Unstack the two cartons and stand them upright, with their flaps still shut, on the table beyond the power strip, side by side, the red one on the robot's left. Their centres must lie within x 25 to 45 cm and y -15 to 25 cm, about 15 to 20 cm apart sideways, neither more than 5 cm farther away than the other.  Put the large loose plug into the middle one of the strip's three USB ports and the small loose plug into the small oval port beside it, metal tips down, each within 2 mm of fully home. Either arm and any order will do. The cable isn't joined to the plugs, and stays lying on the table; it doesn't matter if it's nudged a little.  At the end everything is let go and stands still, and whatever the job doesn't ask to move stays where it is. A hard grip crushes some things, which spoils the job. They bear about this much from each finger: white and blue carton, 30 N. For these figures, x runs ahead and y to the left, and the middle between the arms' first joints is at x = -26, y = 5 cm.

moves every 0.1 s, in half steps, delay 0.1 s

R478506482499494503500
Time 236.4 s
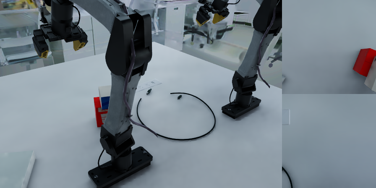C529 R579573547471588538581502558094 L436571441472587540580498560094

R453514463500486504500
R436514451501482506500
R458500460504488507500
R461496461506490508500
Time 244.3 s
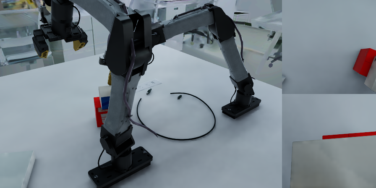C529 R472611457438575475479514597094 L436571441472587540580498560094

R506526504500502491500
R506530504500502491500
R506530504500502491500
R506520504501502493500
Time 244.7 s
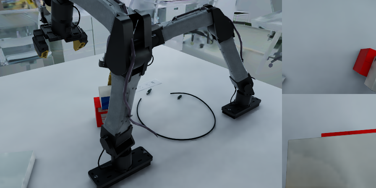C529 R472614457440576476479515597094 L436571441472587540580498560094

R507516505501502493500
R507512505
R506508504
R504506505
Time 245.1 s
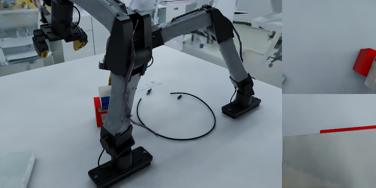C529 R472615457441577476479515597094 L436571441472587540580498560094

R504506505
R504504505
R502504504
R502504504
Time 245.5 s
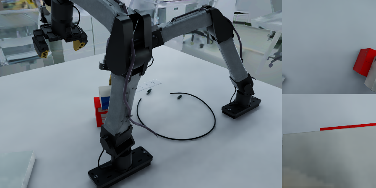C529 R473616457442578476479515597094 L436571441472587540580498560094

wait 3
R501508502504500503500
R499514503509500505500
R500522504512498505500
R508532503514498502500
R512536501517496503500
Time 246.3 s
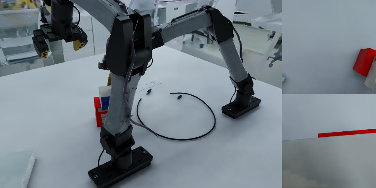C529 R471616458439576477479513597094 L436571441473587540580498560094

R509532500518494505500
R510532502518494505500
R509528505518496505500
R511522504514496502500
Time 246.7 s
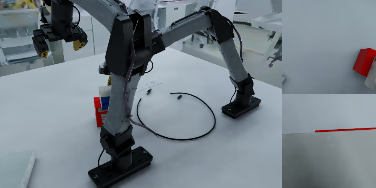C529 R471620457437575481477506597094 L436571441473587540580498560094

R512516503512498501500
R510510502509498500495
R510508502506498499495
R510508502506498499494
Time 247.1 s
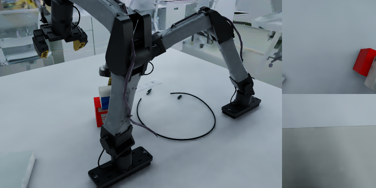C529 R471621458436575483477503597091 L436571441473587540580498560094

R510508502504498500494
R510506502504498498494
R512506501504498498494
R510504502504498498495
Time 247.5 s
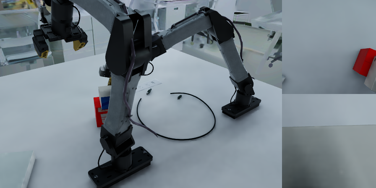C529 R471621458436575483476501597087 L436571441473587540580498560094

R510506502503500496495
R509460505501500506507
R510416506497500517500
R510412535497506517500
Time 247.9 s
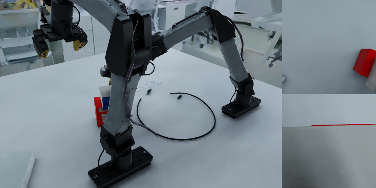C529 R473621458436576484476500597086 L436571441473587540580498560094

R505412560496512520500
R501426566495514518500
R499444585496518515500
R499456589497518512500
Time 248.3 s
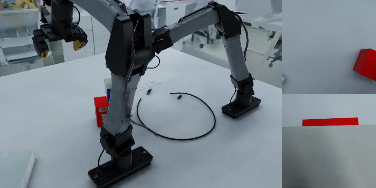C529 R477616464434574487479499598086 L436571441473587540580498560094

R501456593497518512500
R495450567496514515500
R495448567497514517500
R497452571497514517500
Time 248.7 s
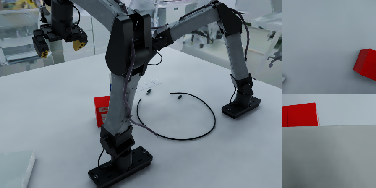C529 R479617477434575493488499599086 L436571441473587540580498560094

R501458589496516515500
R496456569496512515500
R495458567498512514500
R496458569499512516500
